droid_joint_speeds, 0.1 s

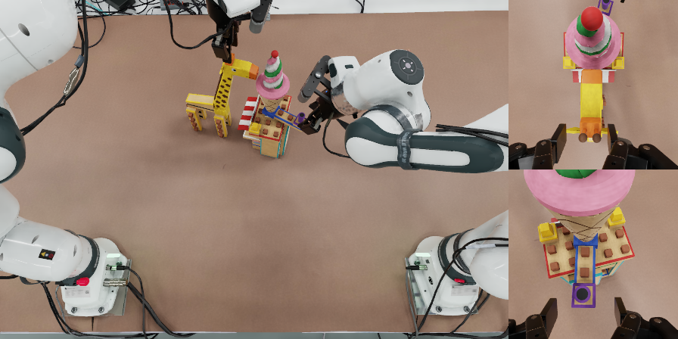R joints 41 -12 6 -145 14 159 -24, 362 -115 251, 23 36 -91, 87 -49 3, 67. L joints -14 17 -39 -79 12 91 54, 450 89 416, -1 1 -100, -96 27 2, 50. Camera -89 23 1038, 35 1 -94, 0 -100 -1

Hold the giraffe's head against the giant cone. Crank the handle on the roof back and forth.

[0.02, 0.08, -0.01, -0.03, 0.04, 0.10, -0.04, 0.27, 0.03, -0.02, -0.01, -0.10, -0.01, 0.08, 0.00, 0.45]
